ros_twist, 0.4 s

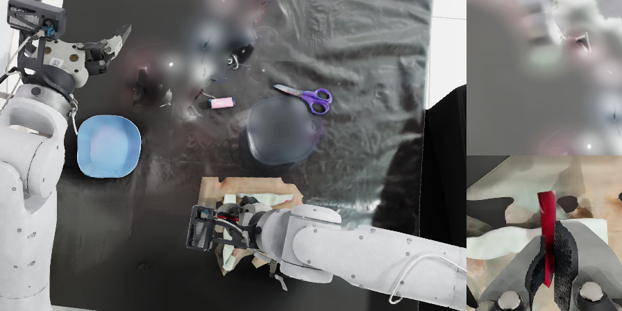R 308 14 77, 16 53 -83, 99 -5 15, 4. L 561 251 333, 96 -14 -24, -15 -99 -2, 121. Camera 224 -5 1129, 19 2 -98, 12 -99 0

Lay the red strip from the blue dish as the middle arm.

right_twist: {linear: {x: -0.039, y: -0.086, z: -0.025}, angular: {x: 0.01, y: 0.01, z: 0.23}}
right_gripper: {position: 0.001}
left_twist: {linear: {x: 0.000, y: 0.000, z: 0.000}, angular: {x: 0.00, y: 0.00, z: 0.00}}
left_gripper: {position: 0.121}
